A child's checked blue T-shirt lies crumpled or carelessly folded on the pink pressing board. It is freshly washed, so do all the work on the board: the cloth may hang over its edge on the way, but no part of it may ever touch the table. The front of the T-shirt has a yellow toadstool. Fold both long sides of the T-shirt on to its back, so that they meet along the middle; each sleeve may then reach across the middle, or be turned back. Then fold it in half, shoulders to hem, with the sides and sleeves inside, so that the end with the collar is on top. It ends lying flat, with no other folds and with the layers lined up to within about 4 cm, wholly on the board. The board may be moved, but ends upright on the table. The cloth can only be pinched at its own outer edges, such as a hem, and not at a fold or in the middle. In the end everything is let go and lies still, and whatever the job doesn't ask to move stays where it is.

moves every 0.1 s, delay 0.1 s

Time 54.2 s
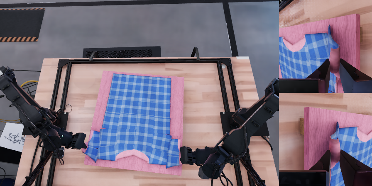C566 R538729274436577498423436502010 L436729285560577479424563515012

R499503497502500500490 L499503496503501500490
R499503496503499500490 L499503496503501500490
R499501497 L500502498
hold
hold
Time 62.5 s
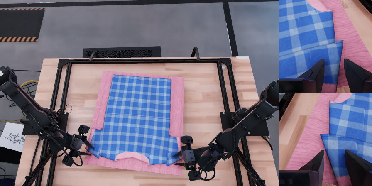C566 R532741274424565490487499599026 L441740282572564473465499406026

R502503501
R501503501
R501503501
R501503501
R501503501
R502504501
R502503501
R502497501 L499497500
R501491501 L499493500
R501493500 L500494500
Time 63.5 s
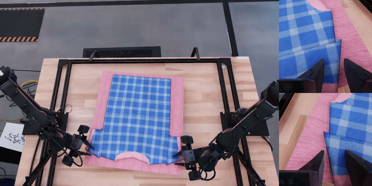C566 R532740274425566491487499599026 L441740283571565473465500406026

R500496500 L501496500
R500499500500500500474 L501498499499501500475
R500499500500500500474 L501497499499500500475
R499499500500500500485 L502497499499500499486
R499499500499500500489 L502497499499500499490
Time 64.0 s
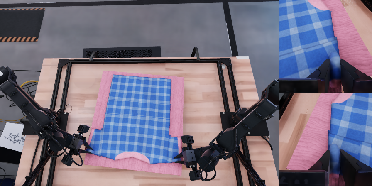C566 R533739274426567491486499599012 L441739283570566473464500407012

R500499500500500500489 L501499499500500500490
R500499500500500500489 L500499500500500500490
R500499499
hold
hold
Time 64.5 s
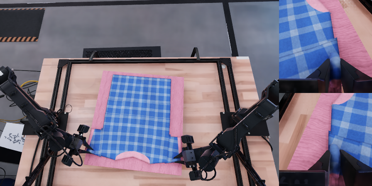C566 R532739274426566490486499599012 L441739283571565473464499407012

hold
hold
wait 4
R494479497 L505479495
R488458494 L510458491
R476451494 L522452490
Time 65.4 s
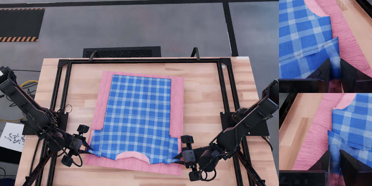C566 R530731273426567490486499599012 L443731281571565473465499406012

R468457497 L530457491
R473474500 L526473494
R482488501 L518487496
R487496501 L514496498
R487496502 L514495498
